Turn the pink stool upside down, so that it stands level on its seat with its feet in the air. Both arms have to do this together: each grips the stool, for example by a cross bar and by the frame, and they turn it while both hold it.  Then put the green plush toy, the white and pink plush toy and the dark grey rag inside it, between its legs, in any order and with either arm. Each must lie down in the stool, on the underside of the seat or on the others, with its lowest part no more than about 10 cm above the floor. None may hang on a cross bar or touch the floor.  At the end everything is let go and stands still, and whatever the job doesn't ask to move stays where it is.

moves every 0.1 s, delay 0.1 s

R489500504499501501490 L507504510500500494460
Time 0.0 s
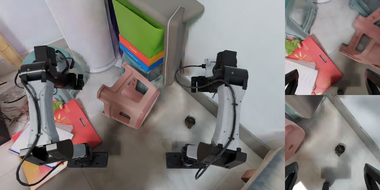C558 R573648355501588547600500498098 L422646358501588548600501496098

R477501509498503502490 L515508520500500488460
R460501515497506503495 L526514535501499479473
R451500519497510504500 L535518543500499472491
R443498521498514504500 L543520546499500466500
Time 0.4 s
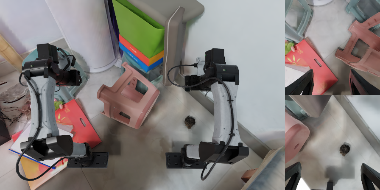C558 R562650358498590544600502501089 L424649366509586550600491498052

R439498522499518504500 L547519547498501463500
R435500522501520504500 L549517545497502461500
R433502522502522503500 L550515543496502460500
R432505521504523503500 L549514539495503460500
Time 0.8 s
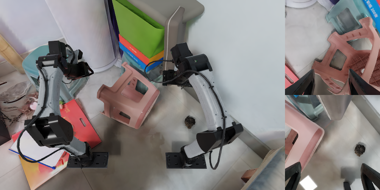C558 R542651364498592540600504495089 L434656381532580551593463499050

R432506521506524503500 L548513536494505460500
R432509520508524503500 L547513533492507460500
R432510520509523504500 L546513530491508460500
R432513519511523505500 L545513525490510461500
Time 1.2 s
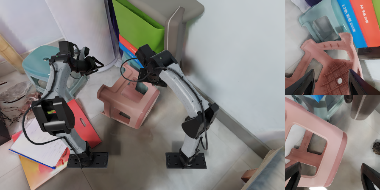C558 R512657370504591541598506479089 L447662399562561550571429498050

R432515519512522505500 L544512520488512461500
R434517517513521506500 L541512514486514464500
R436518516514520507500 L539513509485516466500
R450515512513518506500 L533509505487516471500
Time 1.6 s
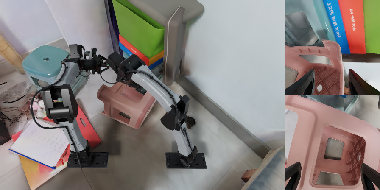C558 R487664374507587548593512464089 L458669410583538540542409498050

R462511510512515506500 L528505500488515475500
R481503508509511504500 L518498496492511483500
R493496506507508503500 L511494494495508489500
R499494504505505502500 L507493494498506494500
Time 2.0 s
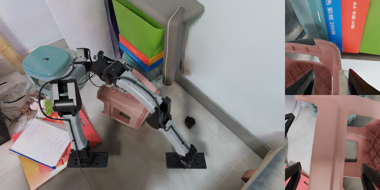C558 R475669376509584554587520455089 L465673412593523528523403504050

R499496503504503501500 L505495496500504496500
R499497502503502500500 L505496498500504497500
R499497502503501500500 L505497498500504497500
R499498502 L504497499501503498500
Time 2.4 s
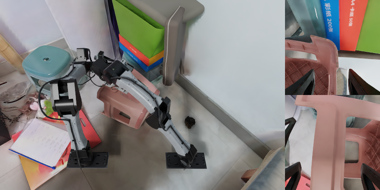C558 R475668377510583555586522453089 L465672411594520526520402506050

L502496500502502499500
L501495501
L500496502
hold
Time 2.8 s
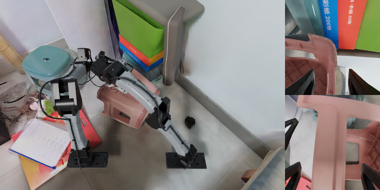C558 R475669378510582557585522453089 L466672411595519524518402505050

R500497499
R500496499
R500496499
R500496499
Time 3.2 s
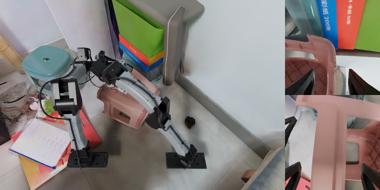C558 R475669377511582556586521453089 L466671411595519524518402504050

R501496499
R502509504499503499500 L513503499500501500500
R503523509498505498500 L526505498500502500500
R503529513498505498500 L534509499497502500500
R505536516497504497500 L534517499492500500500
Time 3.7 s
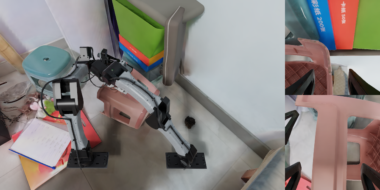C558 R475670378511582557585522452089 L470669412596517523518402497050

R508527513497503497500 L521517501491497500500
R509516510498502498500 L509519501490496501500
R506507507499501499460 L501518501490496501460
R505503504499501500460 L498515501493496501460
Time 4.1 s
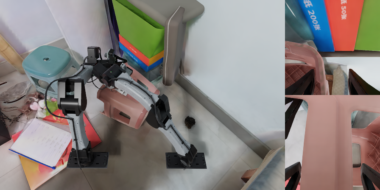C558 R475679381514582555584519449078 L480670412597517520517402498040

R505501503499501500460 L498512500495497501471
R505500503499501500460 L497508500496497501484
R505500503499501500460 L497508499496497501484
R505500503499501500460 L497508499497497501484
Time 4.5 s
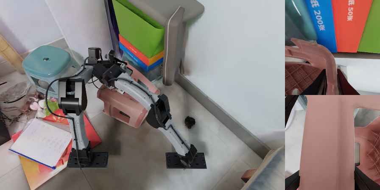C558 R475680381514582555584519449055 L480672412596517520518402500017

R504500502 L497507499497498501490
R504499502 L498506499
R503499502 L498505499
R503499502 L498505498
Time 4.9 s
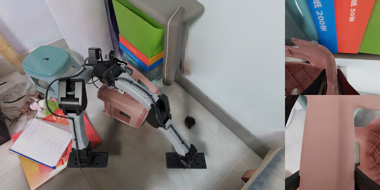C558 R475680381514583554585518450055 L480673412596518521518402502017

R502499502 L498505498
R502498503 L499504499
R503498503 L500503499
R502498503 L500503499
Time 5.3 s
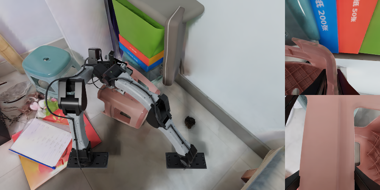C558 R475680381514584553585518450055 L480673412596518521518402503016

R502498503 L500503499
R502498503 L500503499
R502498503 L500503499
R501498503 L500503499
R502498503 L500503499
R502498503 L500503499
R502498503 L499503499
R501498503 L499503499
R502498502 L500503499
R501498503 L500503499
R501498503 L500503499
R501498503 L500503499
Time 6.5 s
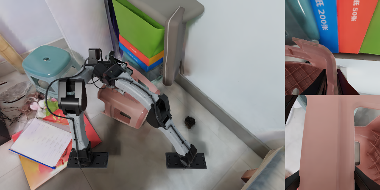C558 R475680381514584553585518450055 L480673412596519521518402503016

R503492502502500502490 L502497499500500501490
R504487502502500503490 L504491498501500503490
R506484501502500504490 L505487499502499504490
R507481500503499506490 L505484499503500504490
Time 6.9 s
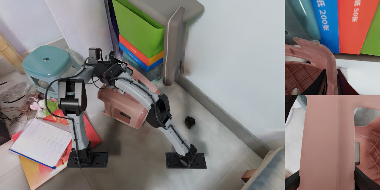C558 R475680381514584552585518450055 L480673412595521523521402505016

R509478499503499507490 L505481498503500504490
R509476498503499508490 L506479498504501504490
R507471497504498508490 L504471495505500504490
R506465495506497509490 L501464494507499504490
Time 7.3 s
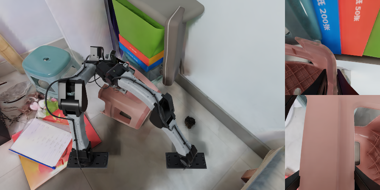C558 R477679380511585552584520450055 L482673412593527524527404506015

R504463492508494509490 L497459490510497504490
R504461490510492509490 L495455488512495504490
R505460486512490510490 L494453483512493506490
R506460482512488511490 L494454478512492507490
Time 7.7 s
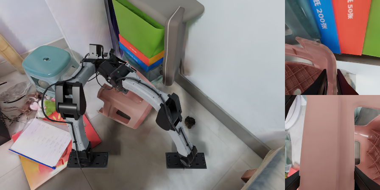C558 R476676378500584554584530454055 L481668409588536530536407504015

R509462480512486513490 L496456477512491510490
R511464480512485514490 L497458476512489512490
R514468481512484516490 L499462478511488515490
R516472483511483517490 L501466480511487517490
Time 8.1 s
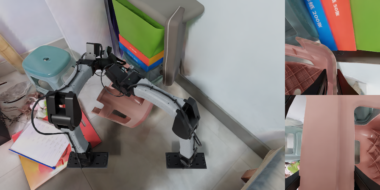C558 R476671373483579559583544466055 L479661404579544542548412501015

R518478486511482518490 L503472483510486518490
R518482489510481518490 L503476485509485519490
R517487491509481519490 L503482488509485521490
R516491493509481520490 L502484491509485522490
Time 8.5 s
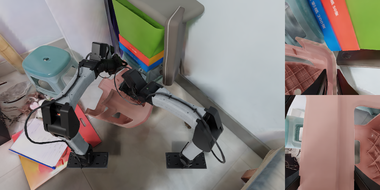C558 R481669368455568558574565482055 L481657398558558557568427505015

R514494497509481521490 L502486494508485523490
R513495499509481522490 L502486496508484523490
R512500502508482523490 L503492500507485523490
R513509503505483522490 L505502502505486523490
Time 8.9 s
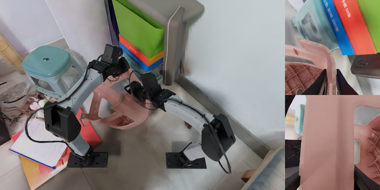C558 R485672367430552549558581496055 L482660396531568566583446517015

R511516503502484522490 L505512503502486523490
R507519504501483522490 L501517504500486523490
R503522505499484521490 L498521505498486522490
R503523504498484520490 L498523505497487520490
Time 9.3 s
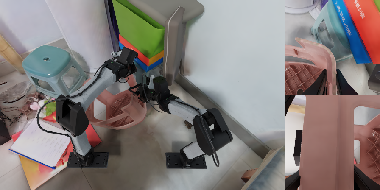C558 R488680369413533538537593504055 L484666398503572569590468530015

R503523504497486519490 L498524505497488518490
R503523504496487517490 L499525504497489517490
R503522502496489515490 L499526503497491514490
R503522502496491512490 L500526502497492511490
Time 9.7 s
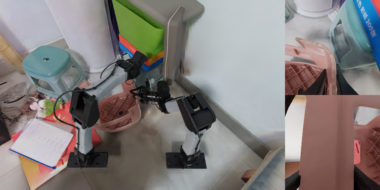C558 R488689372405517525519598504055 L482675401481573565590486542015

R503522501496493509490 L502527501497495508490
R502523501497494507490 L501528500497496505490
R501523501497495505490 L500530500496497504490
R501524500497496503490 L500532499495498503490
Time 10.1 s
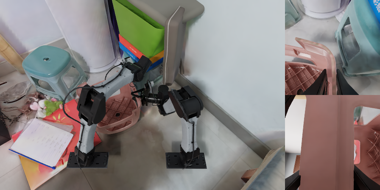C558 R488697373402505517505600503055 L481683402467571563587497549015

R502519498497498501508 L500527498495498501490
R502516497 L501524496495499500490
R502514496 L501522495494499499490
R502513496 L501521495494499499490
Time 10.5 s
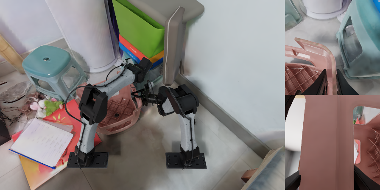C558 R488699374401502515502600501055 L481685403465569563587499549015

R501513496 L502520495494499499490
R501512496501500498540 L502520495494499499540
R501511496501500498540 L502519495494499499540
R496509489502496498522 L502514499497499499535
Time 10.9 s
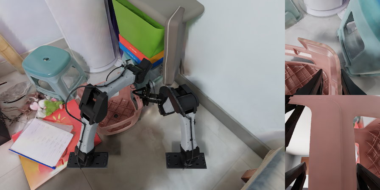C558 R491700378402502521502600498084 L481689401465572560587502549040

R489506480503491498500 L504500504502499497509
R488504479503490498500 L503492504504499497500
R491504482502492499500 L503492504503499498500
R496503487501494499500 L502492503
